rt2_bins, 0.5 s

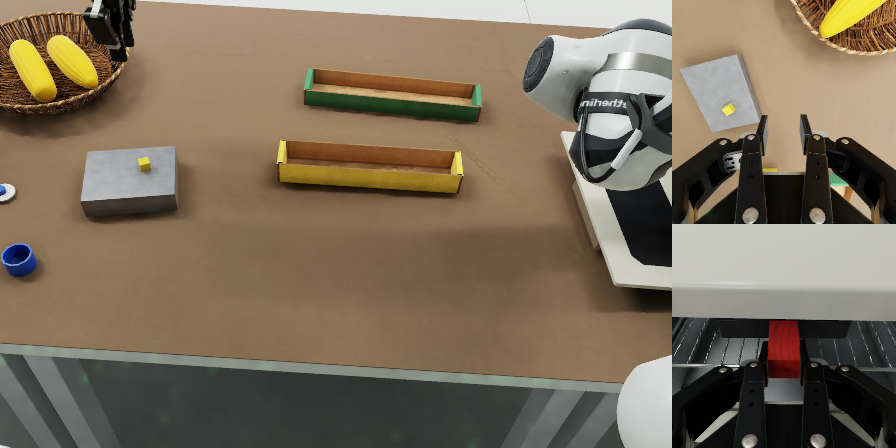R 439 -567 121, 5 -91 -41, -100 -6 1, 27. L 559 286 171, 0 0 -100, 100 -5 0, 35. Camera -246 -17 721, 66 -1 -75, 3 -100 4

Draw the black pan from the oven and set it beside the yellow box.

0 126 184 128 127 127 128 255 128 128 128 128 128 128 151
